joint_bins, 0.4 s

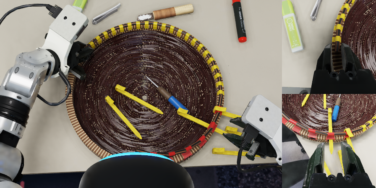R joints 11 -72 -4 -26 45 22 41, 229 -161 85, 40 69 -60, 86 -51 -1, 25. L joints -55 41 -33 28 -39 43 -26, 414 123 47, 59 -45 -67, -59 -80 1, 14. Camera -2 0 864, 36 1 -93, 1 -100 -1

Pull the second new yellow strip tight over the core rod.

142 136 122 138 121 108 137 79 128 128 128 128 128 128 128 0
